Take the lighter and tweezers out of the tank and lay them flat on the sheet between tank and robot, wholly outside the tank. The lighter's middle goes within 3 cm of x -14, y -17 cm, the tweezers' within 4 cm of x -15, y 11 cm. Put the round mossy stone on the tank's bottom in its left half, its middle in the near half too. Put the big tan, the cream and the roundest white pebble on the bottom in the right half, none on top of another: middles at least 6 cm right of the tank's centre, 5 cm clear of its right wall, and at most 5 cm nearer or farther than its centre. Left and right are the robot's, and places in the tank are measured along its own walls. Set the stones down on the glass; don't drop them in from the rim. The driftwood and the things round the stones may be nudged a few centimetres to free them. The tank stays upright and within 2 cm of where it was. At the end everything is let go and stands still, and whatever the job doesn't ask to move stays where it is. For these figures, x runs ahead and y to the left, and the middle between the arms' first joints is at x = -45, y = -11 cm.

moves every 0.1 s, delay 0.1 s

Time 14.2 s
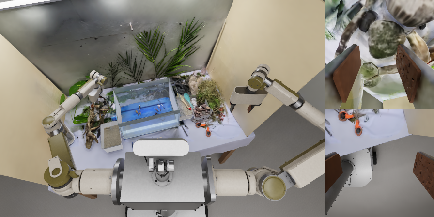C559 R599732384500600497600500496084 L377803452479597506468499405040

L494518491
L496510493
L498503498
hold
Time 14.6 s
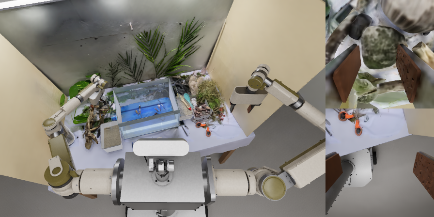C559 R599732384500600497600500496084 L376807450479598507467499405040

hold
L499500499501500499534
L499500497501500499534
L498500497500500500514
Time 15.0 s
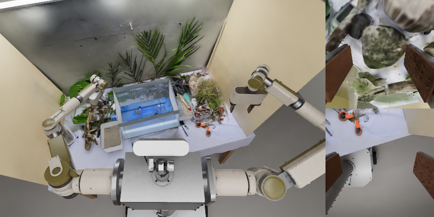C559 R599732384500600497600500496084 L376807450479598507467500406074

L499501499
L499506500
L498512500
L497514500
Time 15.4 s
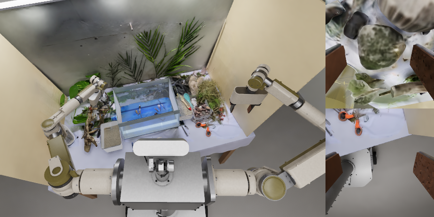C559 R599732384500600497600500496084 L374809449479598507468500405074

L497515501
L497514501
L498513501
L499507500
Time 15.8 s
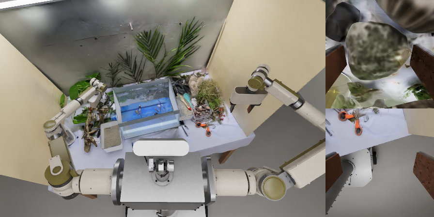C559 R599732384500600497600500496084 L373815450479598507468500405074

hold
hold
hold
L501500500500500500482
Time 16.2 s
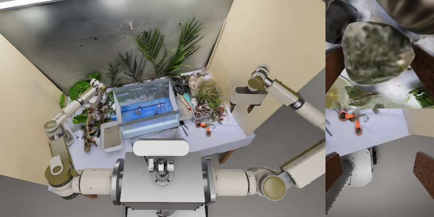C559 R599732384500600497600500496084 L373816450479598507468500405074

L500500500500500500482
L500500501500500500492
L500500500500500500492
L500500500500500500492
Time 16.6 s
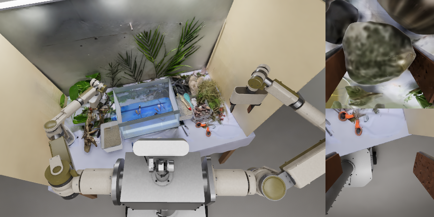C559 R599732384500600497600500496084 L373816450479598507468500405065

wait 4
L503489499
L506478498
L508469499
L508465499
L508461499
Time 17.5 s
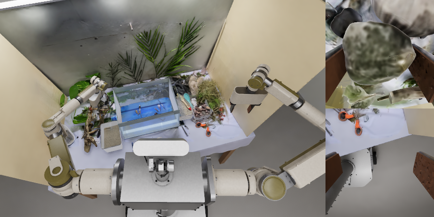C559 R599732384500600497600500496084 L377805448479598506467499406065

L508460498
L509450497
L509442497
L510438498
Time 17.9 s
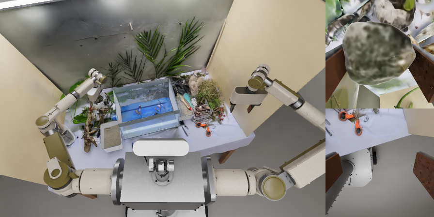C559 R599732384500600497600500496084 L381785446479598506467499406065

L510437497
L513437495
L514438494
L525446489501495500490
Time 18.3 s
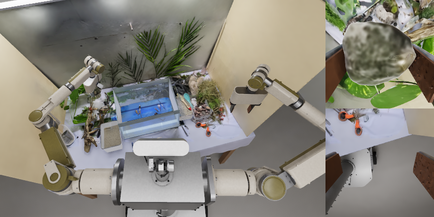C559 R599732384500600497600500496084 L385760444479598506468499405065

L535452483501489500490
L545467477500480500490
L551479473500471500490
L555491471500471500490
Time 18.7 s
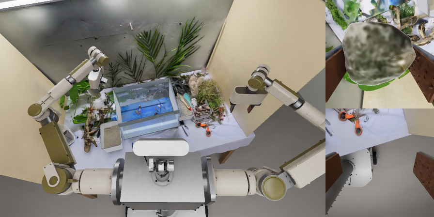C559 R599732384500600497600500496084 L402745434478598499500499400065

L555497470500473500490
L556500469500473500490
L555500469500473500490
L553507470500471500490
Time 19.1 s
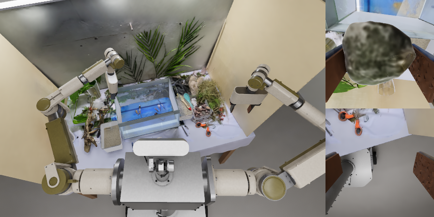C559 R599732384500600497600500496084 L424745420480598490542499409065

L552514471500468500490
L543531477499479500490
L533545482499491500490
L520555489500496500490
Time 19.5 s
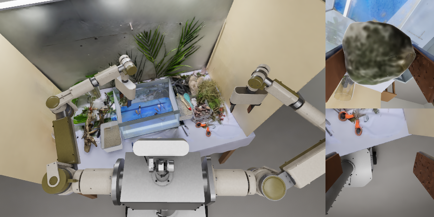C559 R599732384500600497600500496084 L442756410485597484570499428065

L510561495
L504563498
L502563498
L502563498
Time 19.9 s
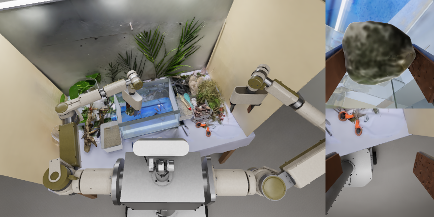C559 R599732384500600497600500496084 L445782409485598484570500429065

L502564498
L503560498
L502555498
L502540498
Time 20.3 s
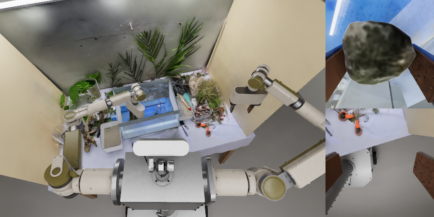C559 R599732384500600497600500496084 L446806409485598484570499429065

L501527498
L501513499
L501503500
hold
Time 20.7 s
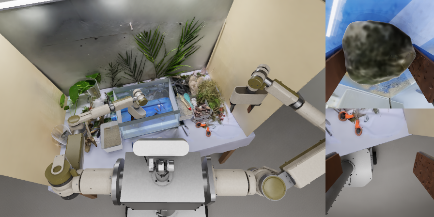C559 R599732384500600497600500496084 L447814408485597483570499429065

hold
hold
L500500500500500500516
L500500500500500500516
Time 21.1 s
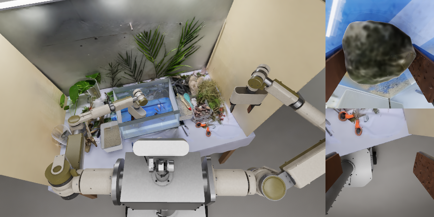C559 R599732384500600497600500496084 L447814408485597483570499429073

L500500500500500500507
hold
hold
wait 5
R489502504500506500460 L500489500
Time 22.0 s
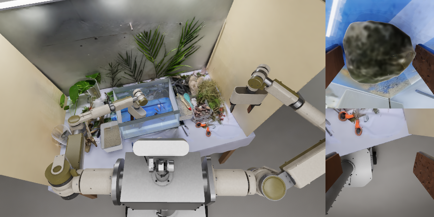C559 R599732384500600497600500496084 L447814408485597483570499429080

R478503507500512500460 L500478500
R462506512500520500481 L500462501
R450508516499527501500 L500450501
R443510518499529501500 L499443501
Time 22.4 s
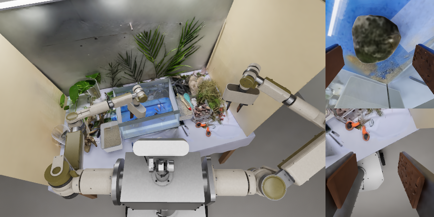C559 R584734389498600498594501465046 L447799408485597483570499428080

R440510519499531500500 L499440501
R440510518499530500500 L500439502
R440510519500530500500 L500439502
R440510518500531500500 L499439501
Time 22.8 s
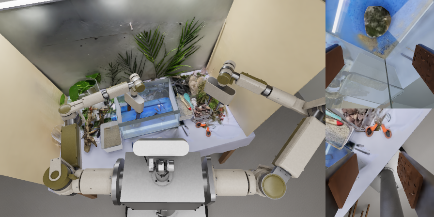C559 R559738397496600499566501425045 L447774408484597483569499428080

R439510518499530500500 L498439501
R439510518499530501500 L487442499
R439511518500531501500 L476446496
R440511518499531500500 L460459493
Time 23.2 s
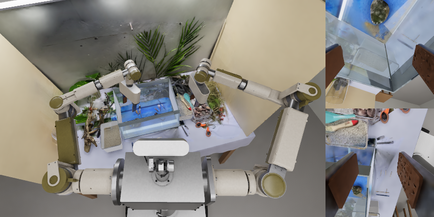C559 R534742406494600501523502403045 L442750407484597483570499428080

R439510518499531500500 L450472491
R439511518500531501500 L445482489
R439513517500532501500 L444487488
R444521515499534500500 L453490491
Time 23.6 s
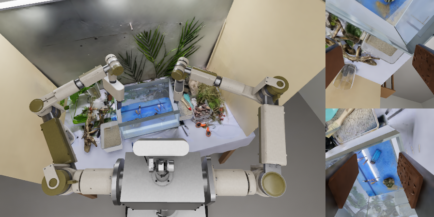C559 R510746415494600503474501403045 L420741403484597484569499428080

R449528513499534500500 L464492493
R458540510499522500500 L481496496
R466549508499511500500 L494499499
R478558504500505500500
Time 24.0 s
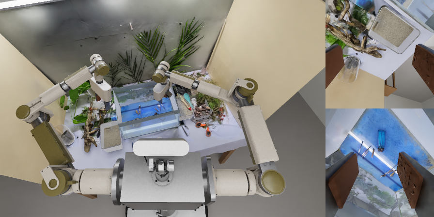C559 R492761421495600505442501419045 L410739402485597484570499429080

R487563501
R495565499
R499565498
R500563497
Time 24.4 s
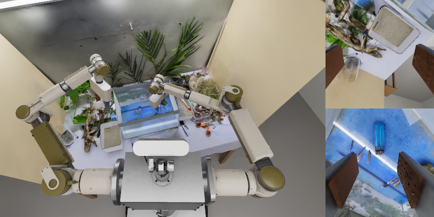C559 R489787422495600506441501419045 L410739401485597484570499429080

R501562497
R501549497
R500537497
R499519498
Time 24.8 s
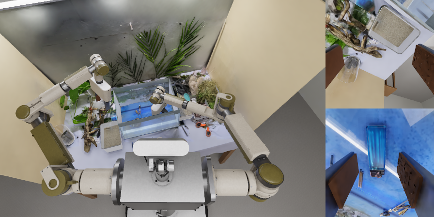C559 R489808422495600505441501419045 L410739401485597484570499429080

R500505499
hold
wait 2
R498507501499499501500
R497514502499498501500
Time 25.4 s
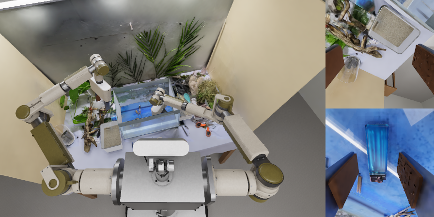C559 R489810423494600505442501419045 L410739401485597484570499429080

R498515501
R498514499
R500508499
R500503499
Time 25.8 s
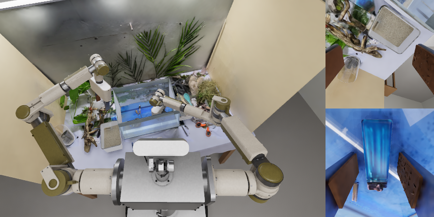C559 R488815422494600504442499418045 L410739401485597484570499429080

hold
hold
R500500500500500500473
R500500501500500500473
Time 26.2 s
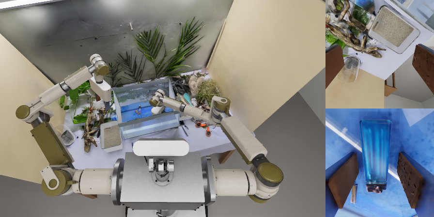C559 R488815422494600504442500418028 L410739401485597484570499429080

R500500500500500500490
R500500500500500500492
R501500501500500500492
R500500500500500500492
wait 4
R500488500
R500476500
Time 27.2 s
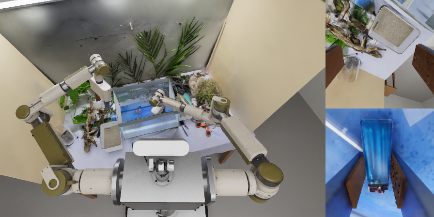C559 R487815422494600503442499418027 L410739401485597484570499429080

R500459502
R501447502
R501438503
R500436503
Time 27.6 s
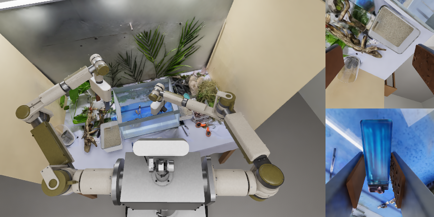C559 R488794422494600503442499418026 L410739401485597484570499429080

R500435503
R500435503
R502435498
R504436493
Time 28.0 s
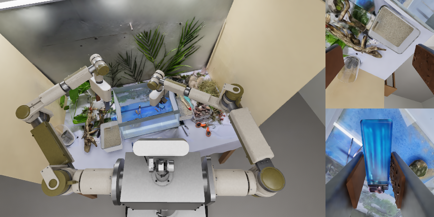C559 R488768421494600503442499418026 L410739401485597484570499429080

R511446478
R516454464500500499490
R522471453499500498490
R524485448499500498490
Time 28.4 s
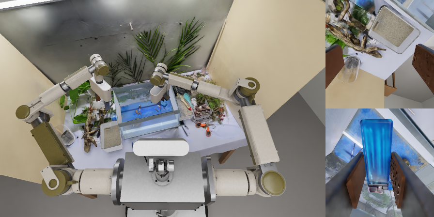C559 R493749407495600503442500419026 L410739401485597484570499429080

R526494444
R526497444499499498490
R526504445
R524511446499500498490
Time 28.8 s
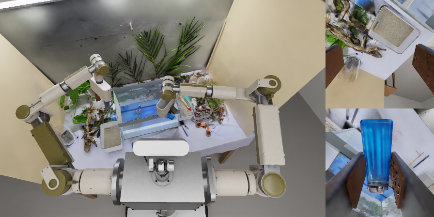C559 R504749382498600501442500418026 L410739401485597484570499429080

R521528455
R517543464
R510556476500499501490
R505562488501499502490
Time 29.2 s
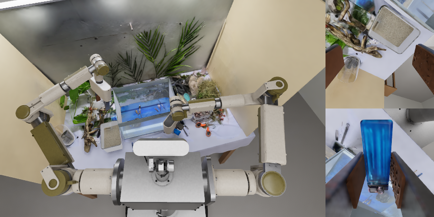C559 R510765367499600502443501418026 L410739401485597484570499429080

R503564492
R502565493499500501490
R501565493500501502490
R502565493
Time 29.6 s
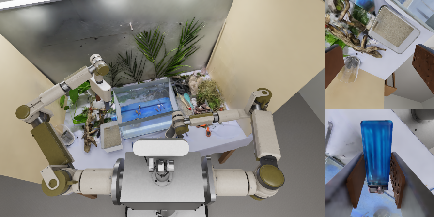C559 R511791367496600504442501418026 L410739401485597484570499429080

R502561493499500501490
R502557494
R502542495500500501490
R502529495
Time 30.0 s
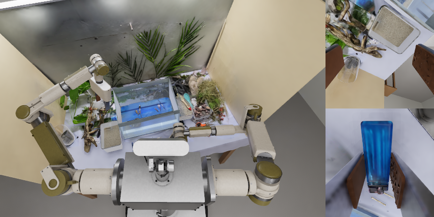C559 R511814365494600504442500418026 L410739401485597484570499429080

R501514497
R500504500
hold
hold
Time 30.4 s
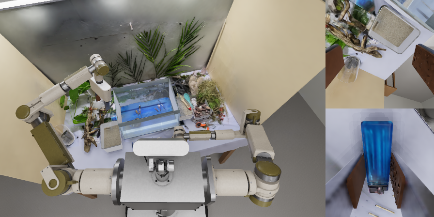C559 R512817365494600504442500418026 L410739401485597484570499429080

hold
R500500500500500500517
R500500500500500500517
R500500500500500500507
hold
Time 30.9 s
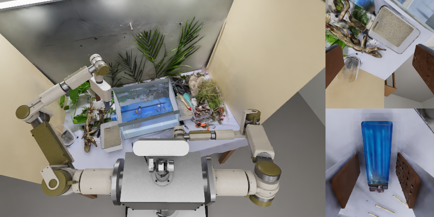C559 R512817365494600504442500418042 L410739401485597484570499429080

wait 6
R500489500
R500479500
R503464505
R507454509
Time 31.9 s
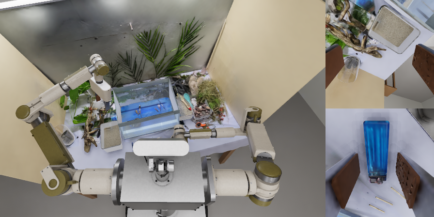C559 R512806365494600503442499418042 L410739401485597484570499429080

R520459525501493500500
R531468537501486499500
R538478544501486498500
R539485546500486499500
